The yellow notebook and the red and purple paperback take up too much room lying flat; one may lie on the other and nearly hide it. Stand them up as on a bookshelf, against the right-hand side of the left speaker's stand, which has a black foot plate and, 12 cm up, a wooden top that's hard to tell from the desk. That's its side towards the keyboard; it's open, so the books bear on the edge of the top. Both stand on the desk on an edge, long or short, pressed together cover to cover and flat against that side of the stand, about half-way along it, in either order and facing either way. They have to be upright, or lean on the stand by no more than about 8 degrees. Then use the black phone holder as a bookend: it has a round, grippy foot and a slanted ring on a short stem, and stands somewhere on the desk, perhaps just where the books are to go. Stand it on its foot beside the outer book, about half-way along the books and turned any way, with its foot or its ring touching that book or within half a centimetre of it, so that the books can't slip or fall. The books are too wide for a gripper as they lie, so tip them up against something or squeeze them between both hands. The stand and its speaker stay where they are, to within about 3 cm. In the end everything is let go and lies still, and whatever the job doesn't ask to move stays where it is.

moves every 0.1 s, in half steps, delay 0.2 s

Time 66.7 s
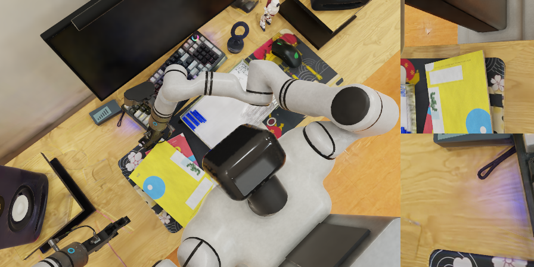C576 R461744299465588468566547558000e542672322 L453703240538586533435550443050e450616170

R500504503
R500500500
hold
hold
hold
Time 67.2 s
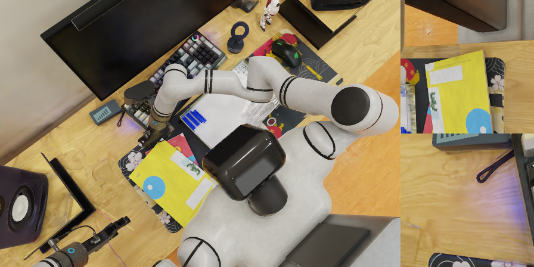C576 R460744300465588469566547558000e542671324 L453703240538586533435550443050e451616169

R501498501 L537518483507500493500
R501498501 L572534465516500485500
R507498496 L594542455517498478500
R511498489e514496520 L592540460519496476500
R527502473e525502523 L595540460519498476500
R537498464 L592540460519496476500
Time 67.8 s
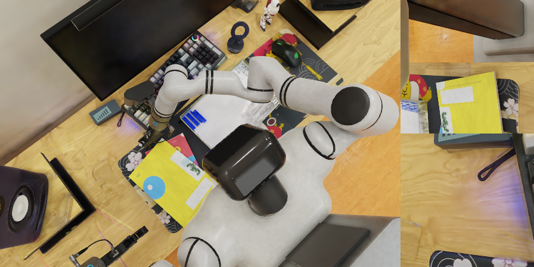C576 R461744299465588469566547558000e543671324 L467709233547578541440562449050e460622163

R544500454 L589540462519496476500
R547504454 L587542465517498478500
R536504465e523502514 L572550479519490479500
R526504478e511490523 L561558488521482479500
R514504497 L551568500521476479500
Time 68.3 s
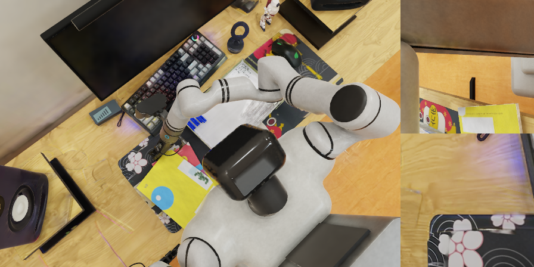C576 R469743288464588469566548558000e550674326 L489721222560560553455580460050e474637157

R508504500 L542574512523472478500
R503466517 L524552519514482486500
R500426534e491454545 L513528521506494494500
R522420557499500504500e526458561 L501512510
R557436570 L501504504
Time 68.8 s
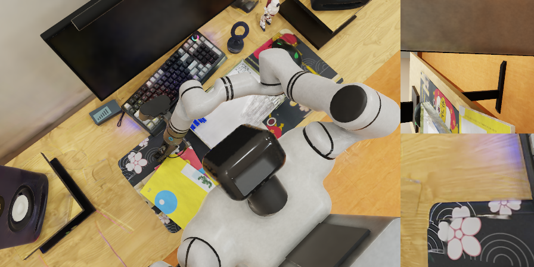C576 R472739288465588468567547558000e552671331 L499736221557543570473590467050e482657162

R579452580499502501500
R576448577
R580450578499502501500
R580448576497502503500e589482525
R580450576e588482515
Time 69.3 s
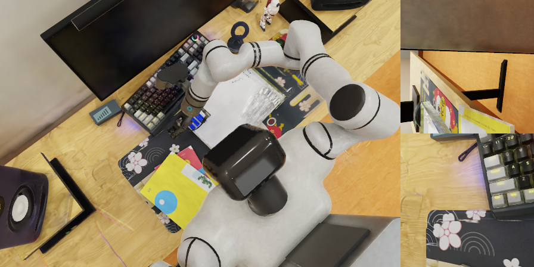C576 R486722304462586466564551558000e567664343 L499737222557542571473591467050e482659163

R579450571496502501500
R548472543
R520494517
hold
hold
